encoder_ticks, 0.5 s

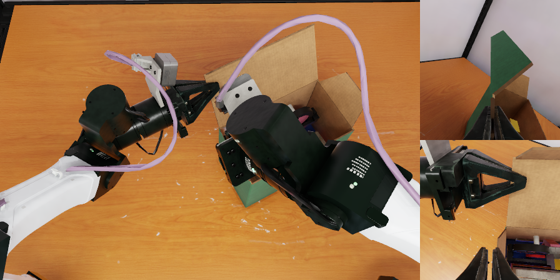R joints 54 78 81 -48 15 19, 249 -25 283, 60 42 -68, 52 -85 -7, 6. L joints -29 89 45 45 32 -27, 350 2 247, 47 -88 0, -78 -42 46, 2. Camera -7 -6 850, 40 2 -92, 0 -100 -2
2666,2931,2970,1500,2214,2265,6,1715,3066,2560,2559,2415,1735,2

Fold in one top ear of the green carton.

2711,2984,3003,1412,2264,2323,0,1711,3066,2560,2561,2415,1736,0
